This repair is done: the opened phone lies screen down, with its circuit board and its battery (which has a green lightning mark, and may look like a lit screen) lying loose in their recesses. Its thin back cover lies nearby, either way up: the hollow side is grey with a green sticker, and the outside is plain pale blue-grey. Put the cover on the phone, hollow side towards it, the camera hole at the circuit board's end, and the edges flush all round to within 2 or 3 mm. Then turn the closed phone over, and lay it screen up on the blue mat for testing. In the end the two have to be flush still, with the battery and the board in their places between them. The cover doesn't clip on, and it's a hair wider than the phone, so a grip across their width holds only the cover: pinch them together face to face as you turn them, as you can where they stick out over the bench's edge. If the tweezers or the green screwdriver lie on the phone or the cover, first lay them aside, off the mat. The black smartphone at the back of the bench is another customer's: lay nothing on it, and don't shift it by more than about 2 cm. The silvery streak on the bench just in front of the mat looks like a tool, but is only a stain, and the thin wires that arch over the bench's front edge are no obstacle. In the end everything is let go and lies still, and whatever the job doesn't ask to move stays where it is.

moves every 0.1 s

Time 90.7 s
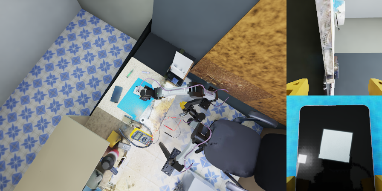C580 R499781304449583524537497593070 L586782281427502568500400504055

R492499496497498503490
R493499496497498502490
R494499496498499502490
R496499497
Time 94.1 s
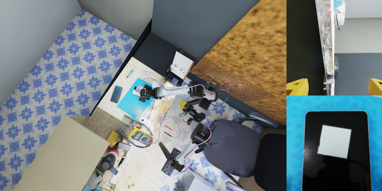C580 R497777303445581520536501593091 L586782281427502568500400504055

R535425488500501501500
R545430486500502498500
R549438483500502495500
R541462487501502494500
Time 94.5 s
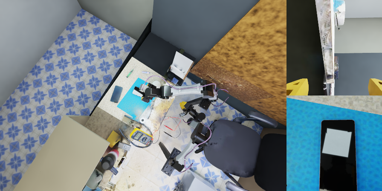C580 R505755299442579519535503594091 L586782281427502568500400504055

R532481494501503494500
R524495500502503494500
R520499502502503495500
R517496502502503496500
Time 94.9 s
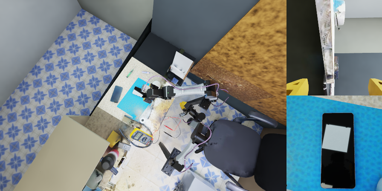C580 R508754298445581519535502594091 L586782281427502568500400504055

R515495501502503497500
R515494501502503498500
R514493501502502498500
R513493501502502498500
R513493501501502498500
R513493501501502498500
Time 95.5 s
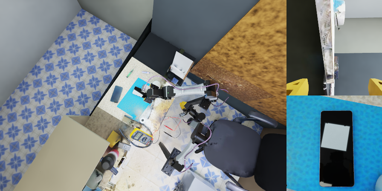C580 R509754298446582519536502593091 L586782281427502568500400504055

R512493501
R512492501
R512492501
R512492501
R511492501
R511492501
R512492501
R511492501
R511492501
R511492501
R511492501
R511492501
R510492501
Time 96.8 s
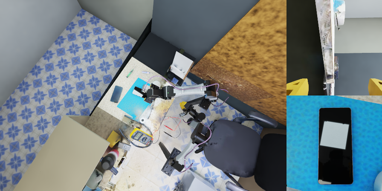C580 R510755298447583520536501593092 L586782281427502568500400504055

R509491500
R506491500
R502494499
R501498499
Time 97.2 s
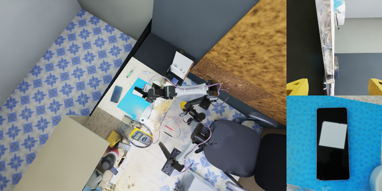C580 R512752299447582521538500593092 L586782281427502568500400504055

hold
hold
hold
hold
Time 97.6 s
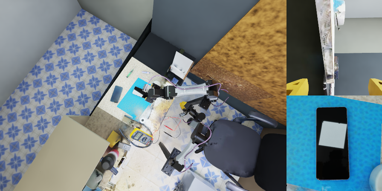C580 R512752299447582521538500593092 L586782281427502568500400504055

hold
hold
hold
hold
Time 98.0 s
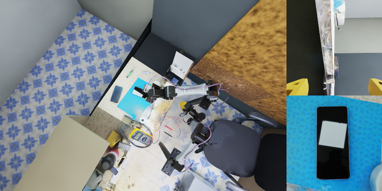C580 R512752298448583521537500593092 L586782281427502568500400504055

hold
hold
hold
hold
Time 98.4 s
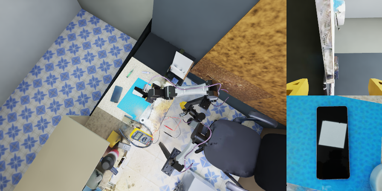C580 R512753298448583521537500593092 L586782281427502568500400504055

done
